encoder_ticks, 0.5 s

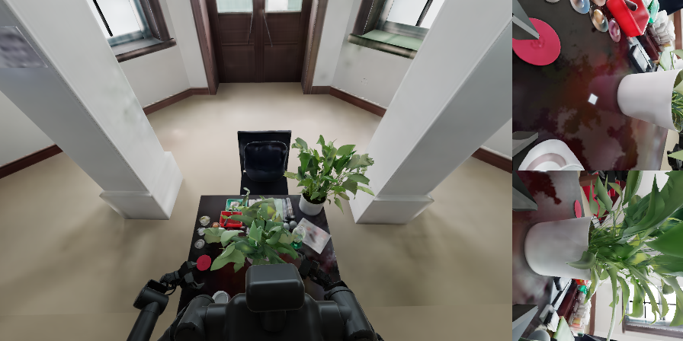R joints 26 -27 10 -98 -15 -22 40, 301 -118 120, 54 83 -13, 84 -54 0, 107. L joints 48 48 21 -107 13 1 -53, 247 351 88, 34 -62 -71, -88 -48 0, 107. Camera -48 28 1284, 65 1 -76, -1 -100 -3
2343,1737,2165,938,1877,1795,2507,107,2589,2596,2289,825,2192,2056,1446,107

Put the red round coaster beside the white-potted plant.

2242,1763,2211,1002,1885,1811,2589,107,2425,2625,2185,974,2197,2024,1424,106
